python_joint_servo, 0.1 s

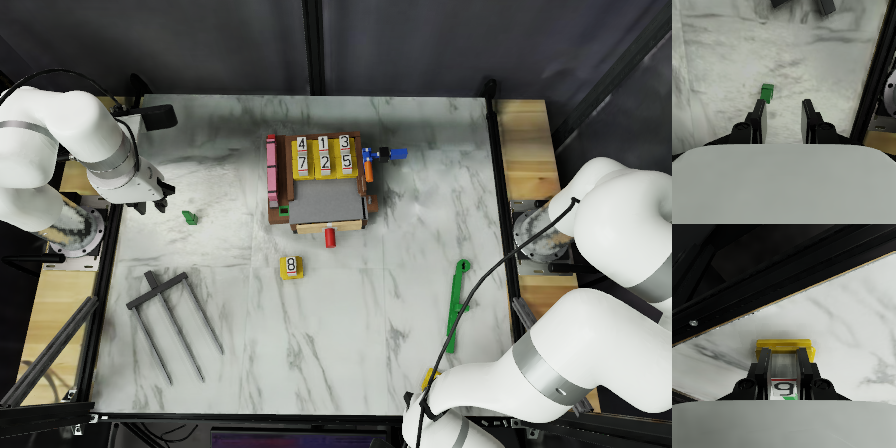R joints 54 34 -78 -3 73 -8, -343 -263 30, 44 -23 -87, 47 88 0, 20. L joints 5 -51 -17 -3 69 -90, 6 303 174, -1 0 -100, -11 99 0, 31. Camera -317 -66 991, 33 1 -94, 1 -100 0
right.servo_j([0.948, 0.589, -1.367, -0.047, 1.275, -0.137])
right.gripper.move(0.020)
left.servo_j([0.093, -0.886, -0.303, -0.049, 1.208, -1.567])
left.gripper.move(0.031)

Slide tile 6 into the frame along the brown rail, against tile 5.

right.servo_j([0.947, 0.576, -1.367, -0.047, 1.290, -0.139])
right.gripper.move(0.000)
left.gripper.move(0.032)
